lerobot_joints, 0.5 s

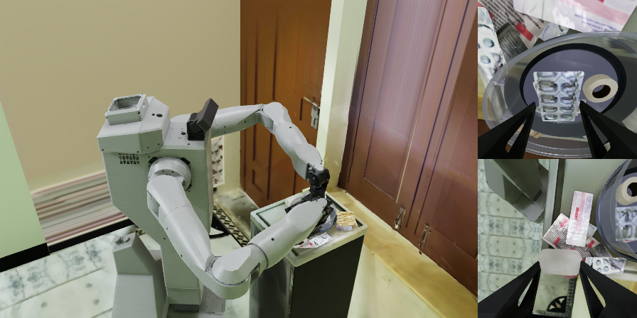R joints -86 -60 88 108 -17 -6 87, 490 -184 63, -23 26 -94, 75 66 -1, 61. L joints 91 27 -96 -95 -2 22 85, 572 -23 35, 5 3 -100, -69 72 -1, 73. Torso joints -502. Base. Head -6 47. Camera 311 -1475 1309, -3 82 -56, 100 4 0
{"right_j1.pos": -85.8, "right_j2.pos": -60.1, "right_j3.pos": 87.9, "right_j4.pos": 108.5, "right_j5.pos": -17.3, "right_j6.pos": -6.5, "right_j7.pos": 86.8, "right_grip.pos": 68, "left_j1.pos": 91.0, "left_j2.pos": 27.0, "left_j3.pos": -95.8, "left_j4.pos": -94.8, "left_j5.pos": -1.8, "left_j6.pos": 21.7, "left_j7.pos": 85.0, "left_grip.pos": 81, "t1.pos": -501.6, "forward.pos": 0.0, "left.pos": 0.0, "turn_left.pos": 0.0, "pan.pos": -5.7, "tilt.pos": 47.4}

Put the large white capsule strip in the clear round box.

{"right_j1.pos": -87.6, "right_j2.pos": -60.1, "right_j3.pos": 90.6, "right_j4.pos": 108.5, "right_j5.pos": -18.1, "right_j6.pos": -6.3, "right_j7.pos": 86.1, "right_grip.pos": 63, "left_j1.pos": 94.8, "left_j2.pos": 28.5, "left_j3.pos": -93.4, "left_j4.pos": -97.0, "left_j5.pos": -0.2, "left_j6.pos": 21.7, "left_j7.pos": 88.2, "left_grip.pos": 80, "t1.pos": -501.6, "forward.pos": -0.1, "left.pos": 0.0, "turn_left.pos": 0.0, "pan.pos": -5.7, "tilt.pos": 47.5}
